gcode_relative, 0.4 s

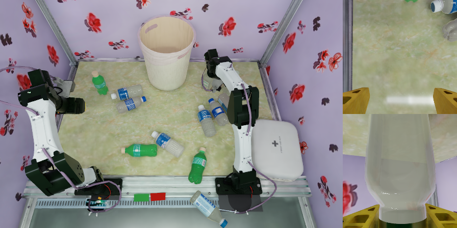R 509 -338 128, 29 -75 -59, 93 37 -2, 37. L 277 396 223, 42 0 -91, -1 -100 0, 63. Camera -165 0 946, 49 -1 -87, -1 -100 1

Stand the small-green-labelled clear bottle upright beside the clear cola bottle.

T1 G91 G1 X0.7 Y1.0 Z0.4 A0.1 B-0.2 C0.1 S0.0
T2 G91 G1 X0.0 Y0.0 Z0.0 A0.0 B0.0 C0.0 S62.0
